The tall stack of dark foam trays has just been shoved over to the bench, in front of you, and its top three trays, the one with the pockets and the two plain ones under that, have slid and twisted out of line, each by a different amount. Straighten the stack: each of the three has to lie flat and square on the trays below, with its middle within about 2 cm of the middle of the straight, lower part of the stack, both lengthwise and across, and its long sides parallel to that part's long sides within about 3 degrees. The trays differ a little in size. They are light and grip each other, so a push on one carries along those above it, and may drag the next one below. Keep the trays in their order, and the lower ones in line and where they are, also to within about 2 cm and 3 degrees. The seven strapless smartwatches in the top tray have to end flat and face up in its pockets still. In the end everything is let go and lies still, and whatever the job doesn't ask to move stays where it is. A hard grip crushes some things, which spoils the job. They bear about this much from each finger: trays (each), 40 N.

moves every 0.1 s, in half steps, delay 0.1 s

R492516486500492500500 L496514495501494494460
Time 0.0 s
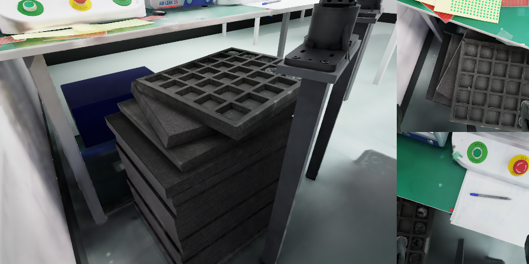C535 R572456493460587528562502579098 L489459382462589526558501581098

R483532470500484500500 L493528488499488488460
R475548454502474499500 L490544483500480483460
R466546443504466502500 L486552478499474478460
R464544442506462505500 L483556478500472477460
R471524462508472507500 L488538484501478484470
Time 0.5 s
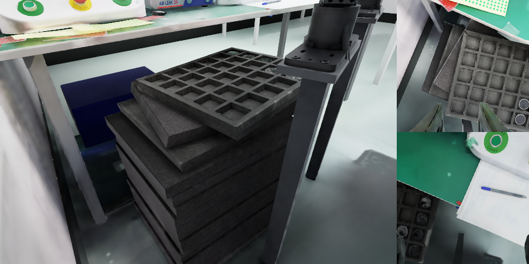C535 R569466486461590521552502586098 L487466379468592522551497586023

R468526461505472506500 L490538483501478484485
R462530456506470508500 L490540483501476482500
R461546442504464505500 L487552477500472477500
R472530456504472505500 L491542484500478480500
R469526459503472508500 L494542485501478482500
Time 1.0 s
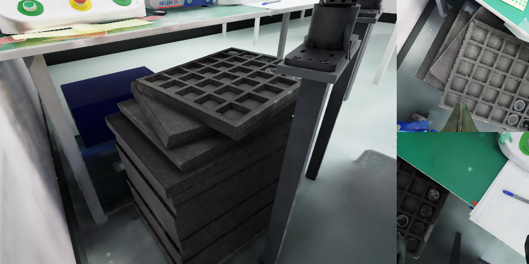C535 R564476477459590514534501594098 L485474376475595517538493592000

R465530457504470509500 L492542483501476482500
R460546440503464508500 L490554477502472476500
R469530456502472506500 L494542485501478479500
R467528457502472509500 L495542486501478479500
R463530455502470509500 L496542485501478479500
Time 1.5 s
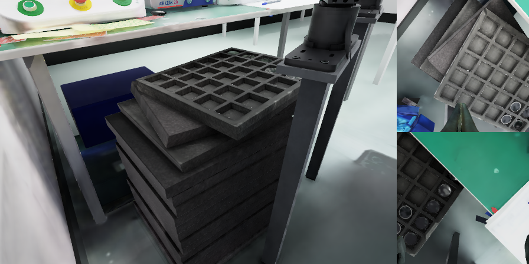C535 R559486468458590507517500598098 L482483372484598513524491597000

R461548439501464504500 L495552481502474476500
R469532453499472506500 L499544486501478479500
R466532455500472507500 L499544488503478478500
R462540453499470506500 L498542487503476478500
R458556439500462503500 L497552482503472475500
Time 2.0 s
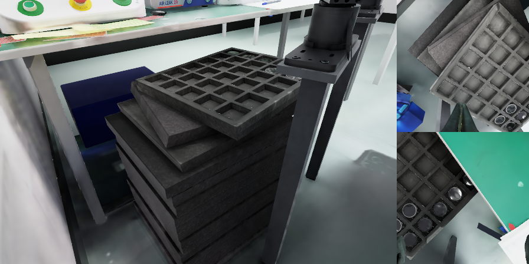C535 R554494460456590501500499600098 L480490369493599511510490599000

R468542454498472501500 L502542486501478479500
R468538454498472504500 L503542488503478478500
R464538452499470506500 L502544486502476476500
R462554436498462504500 L500554483502472473500
R471542452497470502500 L503542488502478476500
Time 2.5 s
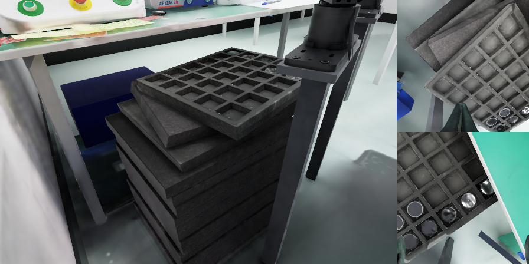C535 R548504451459591493481499598098 L477499365502600510495490599000

R468538451498470504500 L503540490503478478500
R464538449498468507500 L504542489502476476500
R462554433498462504500 L499552486502472473500
R474544449497472502500 L503538490502476476500
R473542451497472502500 L501536492503476478500
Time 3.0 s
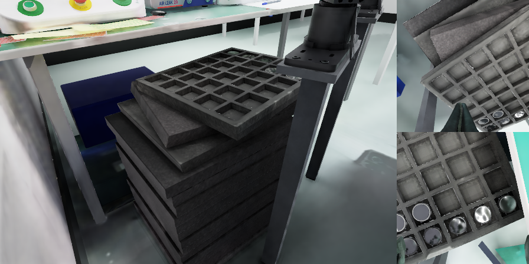C535 R543515441462591485462499593098 L475509362513599510480493598000

R468544451496468505500 L498534494503474478500
R464560439497462502500 L493542490502470476500
R475546451497470502500 L497532492501476479500
R477546453497470502500 L498532494501476479500
R473550455495468504500 L496532495503474478500
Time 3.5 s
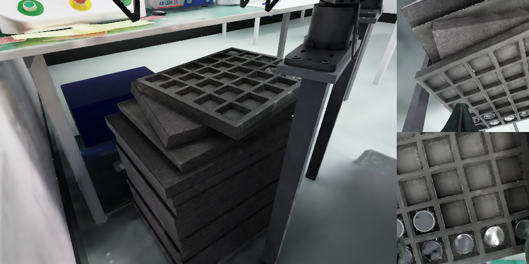C535 R538525434466592479447500585098 L473518360523597512467496594000

R470566447496462501500 L495544494502470473500
R477548457496468501500 L504534495502476476500
R471542459495476506500 L505534496503482480500
R460542460496482511500 L502534499502486486500
R459556459494484509500 L497540500503488488500
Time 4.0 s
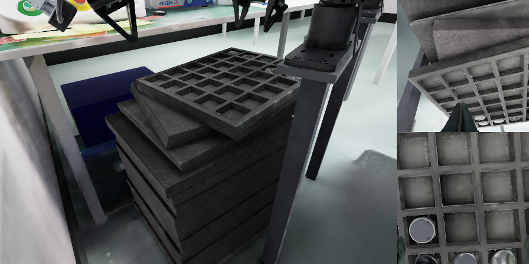C535 R536538428472593475434501576098 L471527358530594515456500590000

R468546464495486506500 L500536500503490488500
R468534471495490506500 L500530500502492489500
R468524474494494509500 L500522500501494492500
R471528475495494506500 L500520500502494493500
R479528476495496504500 L503520500501494492500
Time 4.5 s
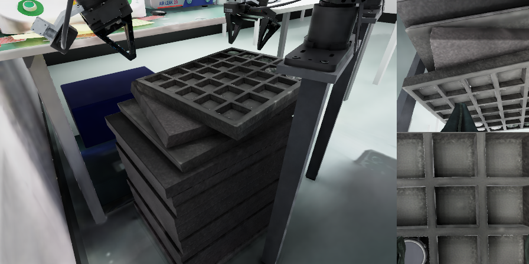C535 R532548424472592473431500572098 L469534358531594515453501588000

R483524478494496502500 L507518500503494490500
R483516480495498504500 L510516500503496490500
R484514482495498504500 L510512500503496490500
R487514482 L511510502503496490500
R488516484 L514512502503496488500
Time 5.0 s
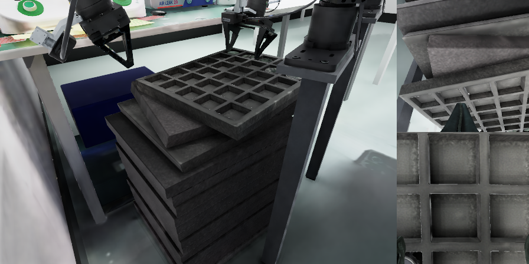C535 R530553423471592473430499571098 L468537358530594516453500588000

R489516486 L516514501503496488500
R491512484 L516510501503496488500
R492506486 L514504502503496490500
R494502485 L516500501503496490500
R495500486 L517498502502496489500
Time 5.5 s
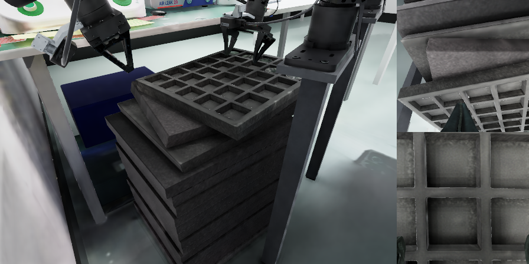C535 R529555423471592473430499571098 L467539358530594516453500588000

R496502488 L518498501503496488500
R498502487 L518498501503496488500
R499502488 L518498501502496489500
R501500492 L516496501500498490500
R502500496 L511494502500498493500
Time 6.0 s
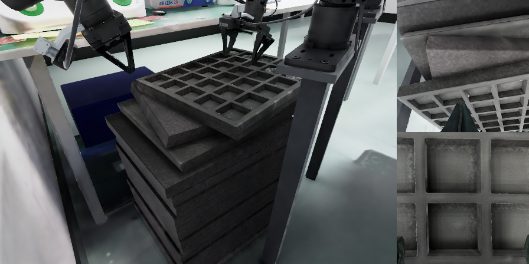C535 R528555421470591472430499571098 L468540358532593517452501587000

L507496502
L504498502
hold
hold
hold
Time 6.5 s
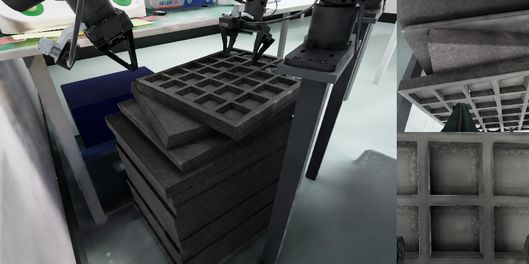C535 R528555421471591471429500571098 L469539358534592517451502587000

hold
R506520498
R510540493
R508550491
R507550492
R502538496
R499530498
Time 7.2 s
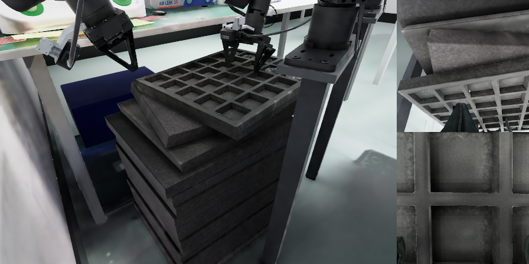C535 R530563420473592471429502571098 L470539358534592517451502587000

R499516498
R500508500
R502502499500498503495
R503502500501498502495
R506502501501498502491
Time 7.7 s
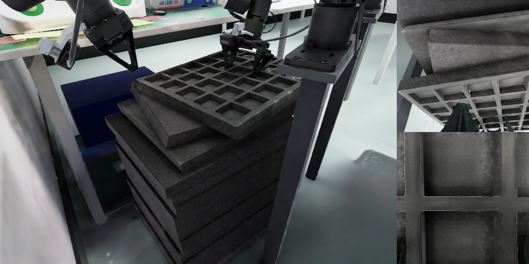C535 R529566420472591470429501571095 L469539358534592517451502587000

R506502501501498502491
R506502501501498502491
R504502499500498500491
R500500500501500502491
R500500500501500502491
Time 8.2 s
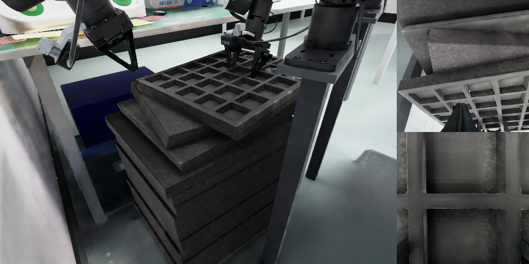C535 R530566420472591470429501571081 L469539358534592517451502587000

R500500500501500502495
R500500500501500502495
R498500501501500502495
R498500501501500502506
R486482498499500506500
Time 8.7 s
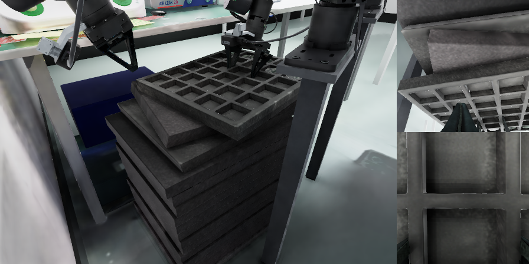C535 R530566420472591470429501571081 L469539358534592517451502587000

R474464495497502510500
R462456489498510511500
R452450483497518512500
R441454479496530511500
R433456478496538511500
R427456483494538512500
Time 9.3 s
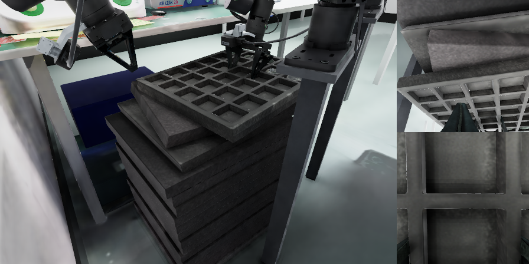C535 R530566418471592473433501574081 L469539358534592517451502587000

R430462488496538511500
R438472492497536510500
R444478492498536507500
R449480496496528508500
R455486497498526507500
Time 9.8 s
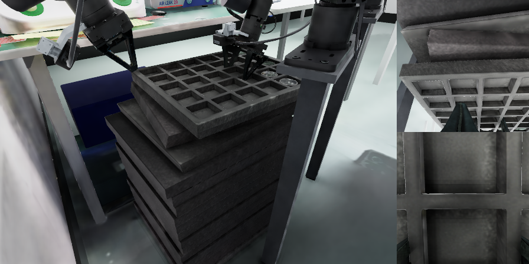C535 R525565415468592479446500584081 L469539358534592517451502587000

R457488500498526507500
R458488497498522507500
R456482495496518508500
R458482497497516510500
R458482497496516511500
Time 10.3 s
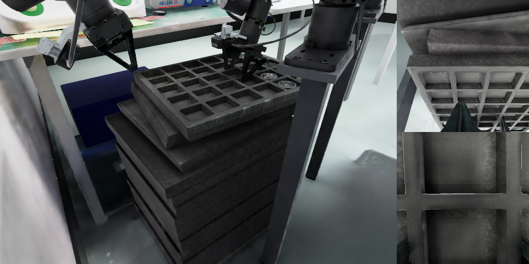C535 R525566415469593481451501587081 L469539358534592517451502587000

R458482497496516511500
R458482497496516511500
R459482499496514511500
R466482501497510510500
R476484501499504508500
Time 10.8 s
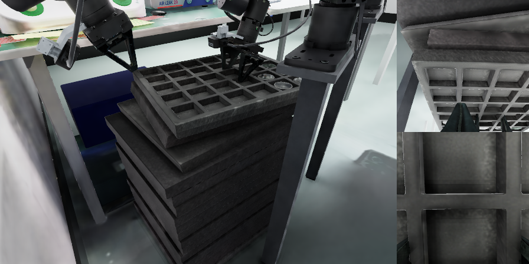C535 R522566414467593482456502590081 L469539358534592517451502587000

R486488501500498507500
R493490500
R494492502
R496492501
R494492499
R496492498
R497494500
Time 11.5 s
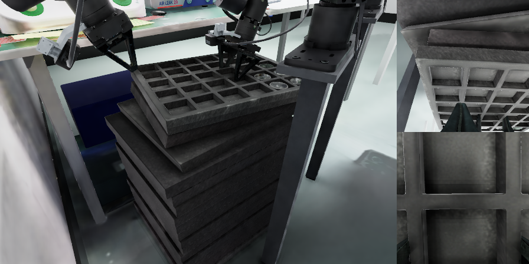C535 R520565414464592482458501591081 L469539358534592517451502587000

R498494501
R501496502
R503496500
R503496500
R504496502
R502496503
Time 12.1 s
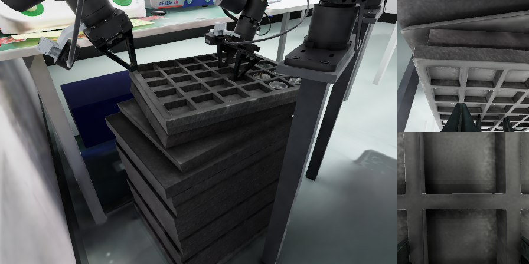C535 R520564414463591482457501590081 L469539358534592517451502587000

R504498502
R506502501
R506504501
R507504502
R509516506501504494500
R515528506501504492500
R519540508500504490500
R524552509502504489500
R524554509502504489500
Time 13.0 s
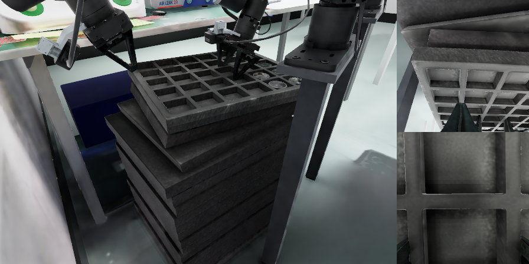C535 R519564414463591482456500590081 L469539358534592517451502587000

R523554507502504489500
R523548507502502489518
R525544506502502489518
R528544507500502487512
R535548506500502483500
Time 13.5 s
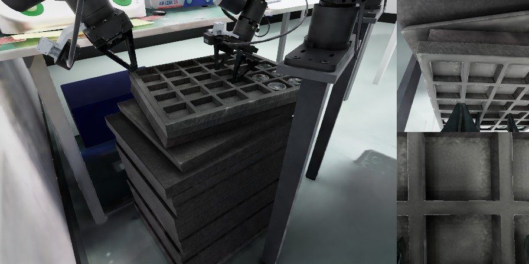C535 R518564414460590482456498590097 L469539358534592517451502587000

R539550505500502480500
R538546507501502482500
R525524503500502487500
R521512501502502489500
R520490503500502490500
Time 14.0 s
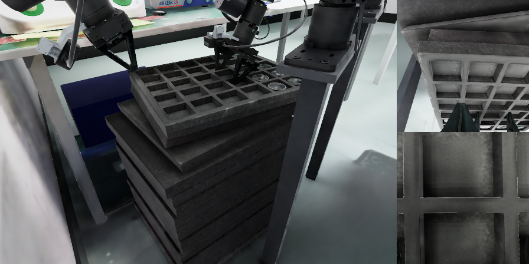C535 R518566414461590482457499590097 L469539358534592517451502587000

R517466502501502492500
R527440509501500492500
R534414515
R535408519502498499500
R554438532503496498495
R574472542505494494495
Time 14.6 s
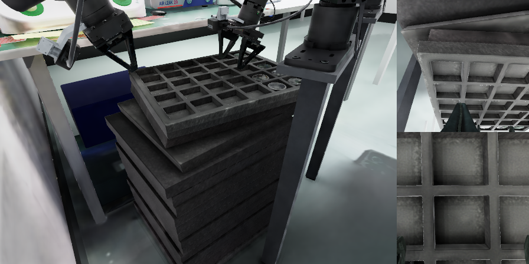C535 R522555416461590482457499590097 L469539358534592517451502587000

R595496549507492490491
R568498534505492494491
R557488529503490498491
R556482530504488502491
R570482540504488502491
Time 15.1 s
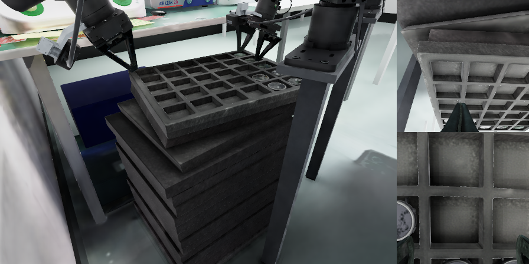C535 R536554425466593486454497589082 L469539358534592517451502587000

R552484526501490502491
R548486524501488502491
R552488526502488503491
R572488536503486500491
R555490523501488502491
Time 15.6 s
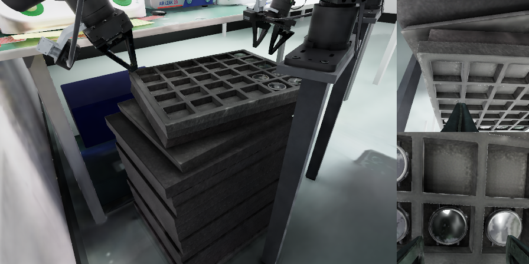C535 R549553433468594489451493587066 L469539358534592517451502587000

R550496523500488503491 L502510499502500499500
R557506525498486501491 L502518499503500498500
R571514531498488501491 L502526499504500495500
R557532522495488506491 L502548499506500491500
R536548511491486514491 L500566497509500488500
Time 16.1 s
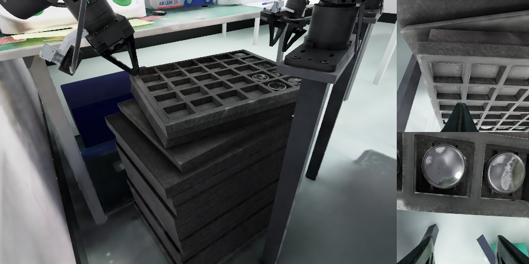C535 R563555442470595490448492585049 L470542358537591517451503587000

R510554500487488522491 L498578497512500489500
R495550494485488529491 L499580496513498488500
R472534489483488538491 L497578500513498488500
R457522490482490546491 L496576501514498489500
R453504491486490541491 L498548504512500493500
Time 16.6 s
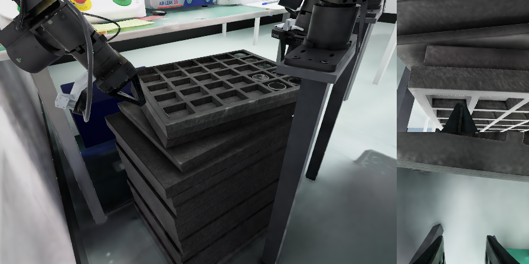C535 R571569443467593483447496585033 L471558356546586521451505587000

R452500489486490541491 L504542505512500493500
R456500485486490538491 L504536505510500493500
R470510483484492532491 L502540506511498492500
R475502484487492525491 L509530506508498491500
R468494487488492527492 L514524505508498491500
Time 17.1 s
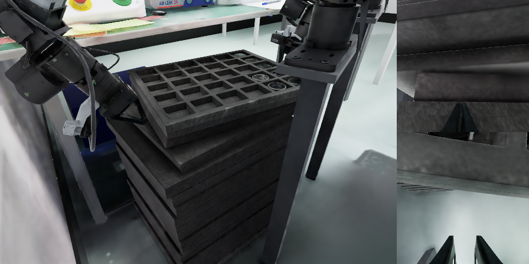C535 R567574443453585476446493584017 L470569357550583524452503588000

R468492487488492527493 L510516507507498492500
R480500483486494521495 L508516507508498494500
R487500482486494518495 L512516506508498491500
R487496482486494515495 L514512505507498492500
R485496484488494514500 L512512506507496492500
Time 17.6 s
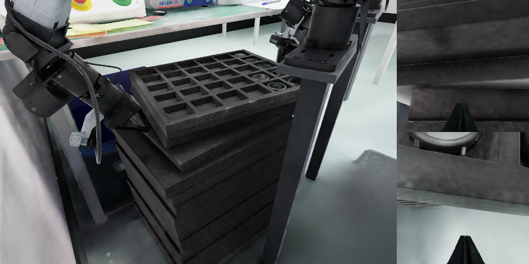C535 R564576443444578473446491584000 L471573357552582526452503588000

R487498482488494514500 L514510505506496491500
R491500482487494512500 L512512506506496491500
R497498482487494510506 L512508503507498492500
R496492485490496507500 L514500505507498492500
R498492487491496504500 L512494503505498494500
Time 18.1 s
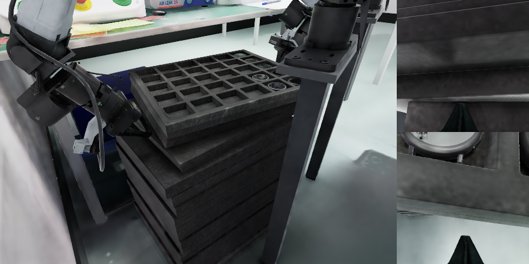C535 R561577442439573470446489583000 L471577357553581526452502588000

R502494486491496502500 L512492503505496494500
R505496484490496500500 L512492503504496492500
R505498486493496500500 L512492503504496492500
R506500491494498499500 L512492503504498492500
R504500495 L511496504504498495500
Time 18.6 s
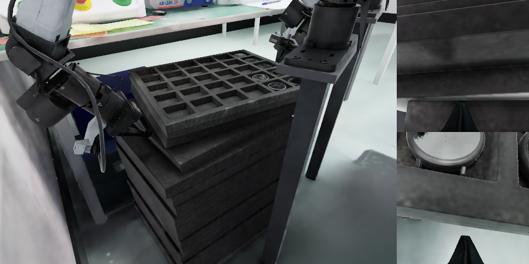C535 R561576441438571467444490583000 L471576357553580528451502587000

L508498501
L506498501
L504500499
L504500499
hold
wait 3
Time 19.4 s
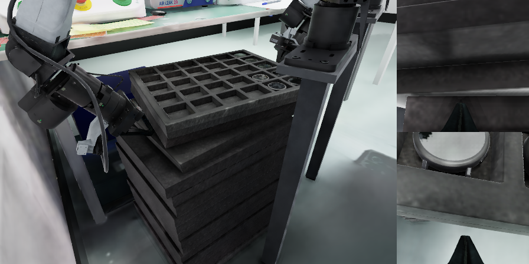C535 R561576440438571466444491583000 L473576358555578529451502587000

hold
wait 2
R496502498500500497500 L509502506
R491504494500500493500 L518502511
R474492492498496504500 L532492519502500493500
R456474491498492517500 L533480523505500486500
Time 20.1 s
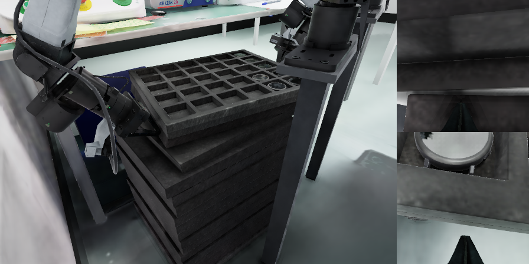C535 R561576440440572465444494583000 L476576358557577530451503587000

R448462491498490527500 L546470528506498478500
R444450485497486532500 L560460532509496468500
R436450486497484532500 L562458526509496468500
R430448488498484534500 L560456517508496471500
R420448488498484534500 L564456504508496471500
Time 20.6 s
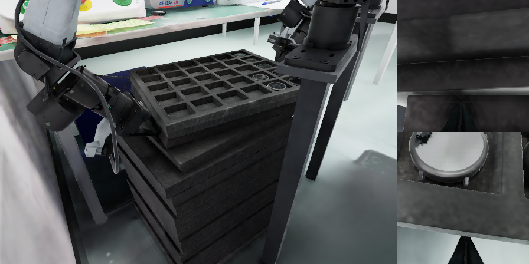C535 R560576439440571464445495583000 L476576358556577530450502587000

R410448488498482534500 L568456494511496472500
R405448487497482535500 L569458488511498472500
R402450487497482535500 L568460486509500473500
R401450485497482535500 L567462489509502476500
R398450485498482534500 L566464488507504477500
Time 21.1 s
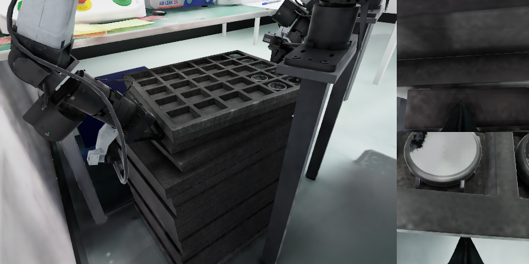C535 R556575440441572463444496583000 L479575352556576534447500585000

R400450483498482534500 L564466492507504477500
R500500500500500500500 L500500500500500500500
R500500500 L500500500500500500500
R510500500 L501500504
R507498500 L502500506
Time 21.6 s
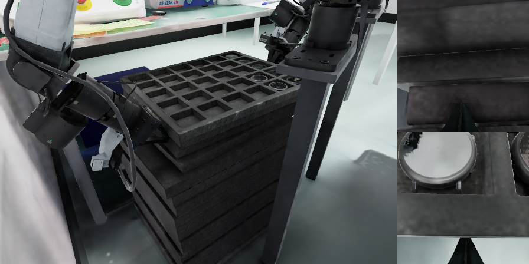C535 R554576440442572463444498583000 L482574349556575536446500584000

R512502499515498506500 L495506506495506504500
R514506499530498507500 L486512505489512508500
R509508498528500507500 L490512507489512508500
R493502500523500507500 L494512509490512507500
R461480505513500520500 L512504519496506498500
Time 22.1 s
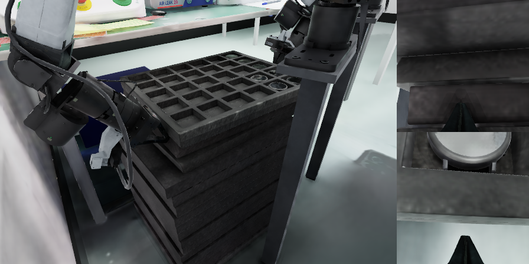C535 R558577438442575467443492582000 L482574349557575533449501586000

R448466497506494528500 L529494528502502489500
R443456488500490533500 L541488534505500481500
R438448482498486537500 L553482540508498474500
R434448482497486535500 L549484535509498476500
R430448483498486537500 L547484532509498476500
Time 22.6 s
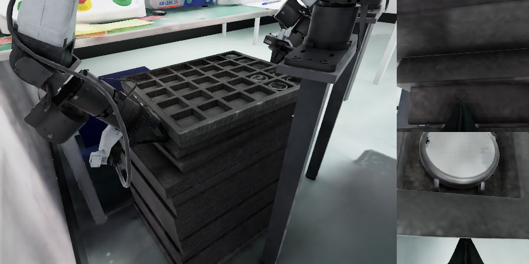C535 R556576438439573469443487581000 L482574349557576531450502587000

R421448482498486537500 L545484526509496476500
R417446483497486535500 L547484522509496476500
R410446483497484535500 L549484518509496476500
R401446482498484537500 L548484514509498476500
R400446483499484538500 L548484514509498476500
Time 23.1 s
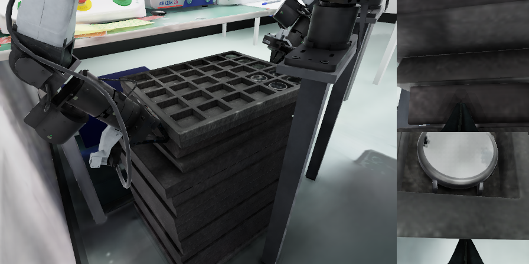C535 R555576438440574469443489582000 L482574349557576532449501586000

R400446483499484538500 L548486514509500476500
R405448484499484538500 L548486517509500476500
R409450486499486538500 L546486518507500477500
R426462491501490532500 L535490513504502482500
R438474497504492525500 L527494509502504486500
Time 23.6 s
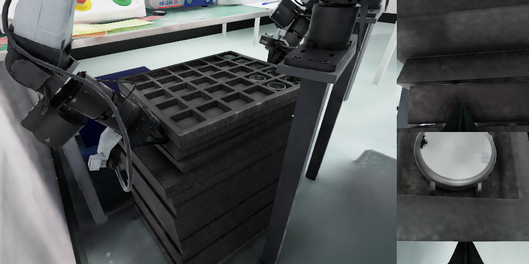C535 R554576438441574468443490582000 L482574348556576533449500586000

R446482501506496521500 L522496506500504490500
R447484503505496519500 L520498507500506490500
R455488507506498518500 L513500500498506494500
R460492510508498514500 L508504497498506497500
R465494514507500512500 L502506493496506498500
R469498516508500511500 L498508491494506499500
R475500517509500508500 L494510489496506501500
R480502517510500507500 L489510488494506502500
R485504519509502506500 L485510486494504505500
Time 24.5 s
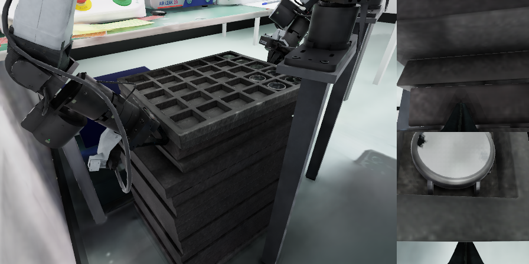C535 R553576439442575468443491582000 L482575347556576533449500586000

R486504518509502506500 L486508488494504505500
R484502515509500506500 L487506490495504504500
R487502512509500506500 L488506491495504504500
R487502510509500506500 L488506491495504504500
R487500510509500506500 L491504492495504504500
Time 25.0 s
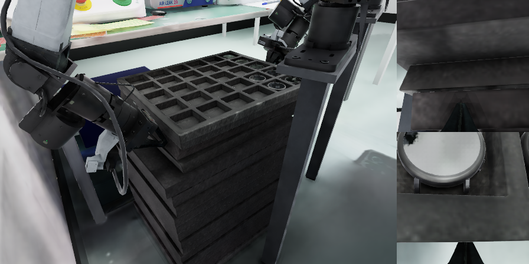C535 R553576440441575469444489582000 L481575347556577532450501587000

R487500510506500505500 L492504493
R489500508506500505500 L491504494
R491500504505498504500 L492504496
R492498503 L493504498
R494498502
